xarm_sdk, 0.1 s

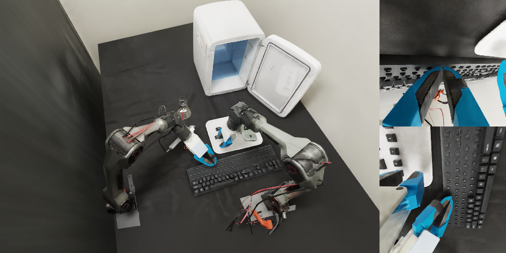R 273 -124 52, 5 1 -100, -98 -19 -5, 28. L 173 -76 31, -40 -56 -73, 64 -74 22, 0. Camera -135 26 955, 48 0 -88, -2 -100 -2
right.set_servo_cartesian([272.8, -123.7, 52.2, -177.3, 0.1, -79.0])
right.set_gripper_position(173)
left.set_servo_cartesian([172.8, -75.6, 31.0, 163.4, 40.2, 29.8])
left.set_gripper_position(0)

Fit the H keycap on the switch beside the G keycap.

right.set_servo_cartesian([306.3, -103.6, 49.4, -177.0, 1.4, -80.1])
right.set_gripper_position(182)
left.set_servo_cartesian([171.8, -71.9, 10.0, 165.9, 39.0, 31.4])
